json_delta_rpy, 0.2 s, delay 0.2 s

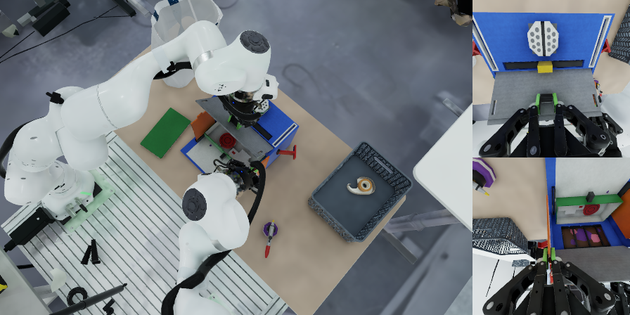R 472 -132 224, 58 -2 -81, 3 100 -1, 5. L 547 13 258, -17 0 -98, -3 -100 0, 27. Camera 255 -259 1183, 21 20 -96, 68 -73 0

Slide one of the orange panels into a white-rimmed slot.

{"right": {"position": {"x": -1.7, "y": -11.6, "z": 24.5}, "grip": 0.00}, "left": {"position": {"x": -5.8, "y": 0.3, "z": -3.7}, "rotation": {"roll": -0.1, "pitch": -5.4, "yaw": 0.0}, "grip": 0.00}}
